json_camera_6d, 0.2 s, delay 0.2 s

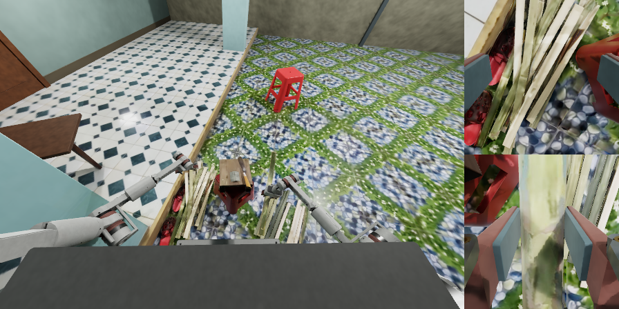R 228 270 1020, 0 40 92, 96 26 -11, 33. L -289 113 1048, -9 34 94, 96 -21 17, 78. Base. Camera 1354, 2 -61 -79
{"right": {"position": [0.228, 0.270, 1.020], "rotation": [0.287, -0.877, 0.385, 0.958, 0.265, -0.111], "gripper": 0.033}, "left": {"position": [-0.289, 0.113, 1.048], "rotation": [-0.255, -0.917, 0.307, 0.962, -0.210, 0.172], "gripper": 0.078}, "base": [0.000, 0.000, 0.000]}

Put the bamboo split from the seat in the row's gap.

{"right": {"position": [0.441, 0.351, 1.043], "rotation": [0.473, -0.819, 0.325, 0.874, 0.389, -0.291], "gripper": 0.015}, "left": {"position": [-0.289, 0.113, 1.048], "rotation": [-0.255, -0.917, 0.308, 0.962, -0.209, 0.173], "gripper": 0.078}, "base": [0.000, 0.000, -0.002]}
